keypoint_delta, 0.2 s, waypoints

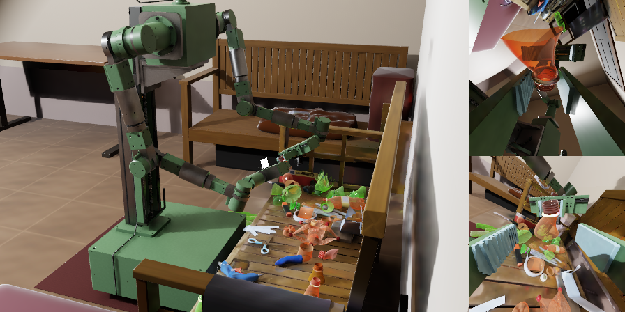R 166 666 1688, 48 13 87, 78 -51 -36, 74. L 187 646 1741, -63 5 -78, 64 -54 -55, 30. Base. Camera 916, 0 34 94, 100 0 0

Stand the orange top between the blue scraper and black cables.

R505502513500510499507505497 L500500500496503503504498497 B500500500
